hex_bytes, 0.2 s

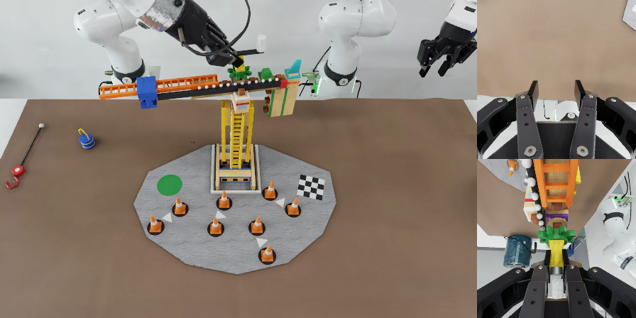R 9 461 602, 70 70 14, -19 -2 98, 16. L 531 574 716, 0 100 0, -100 0 -10, 50. Camera 890, 3 81 59, 100 -3 0

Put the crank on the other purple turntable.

81580380E800800800FFE8008008008008008006E6
